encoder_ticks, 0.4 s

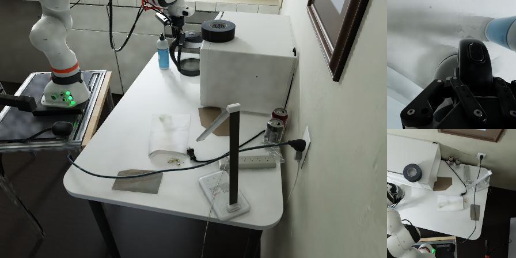R joints -3 20 32 -119 -17 135 19, 519 274 168, 0 -1 -100, -35 94 0, 41. Camera 497 -1176 795, 5 76 -64, 100 -7 0
2013,2277,2416,698,1851,3580,2264,41

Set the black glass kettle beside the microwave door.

2000,2241,2432,707,1880,3543,2242,70
